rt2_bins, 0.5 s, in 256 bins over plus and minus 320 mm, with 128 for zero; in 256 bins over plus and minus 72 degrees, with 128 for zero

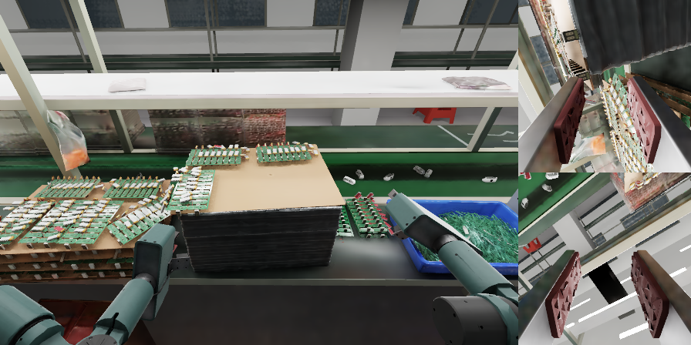R 575 -306 358, 99 0 -16, 9 83 54, 29. L 536 204 270, 93 1 -36, -36 19 -91, 24. Base. Camera 157 1 715, 83 1 -56, 0 -100 -1

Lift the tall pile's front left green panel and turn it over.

0 128 128 128 128 128 128 170 144 114 131 118 111 142 185 128 128 128
